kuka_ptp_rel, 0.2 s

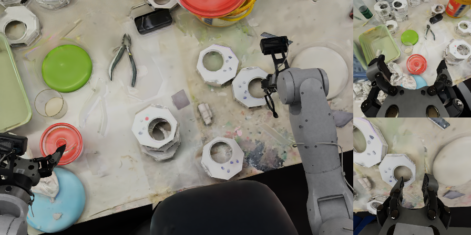R joints -67 -72 84 -94 -74 8 88, 461 -287 78, 31 1 -95, 0 -100 -1, 50. L joints 108 -80 -123 -134 51 -31 -60, 362 342 250, 81 -22 -54, -28 -96 -3, 121. Camera 190 33 1286, 17 -3 -99, -15 -99 0

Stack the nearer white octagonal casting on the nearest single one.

R: PTP_REL {A1 -0.86, A2 -0.21, A3 -0.29, A4 2.60, A5 0.07, A6 -0.42, A7 -3.31}
R: GRIP(48.8)
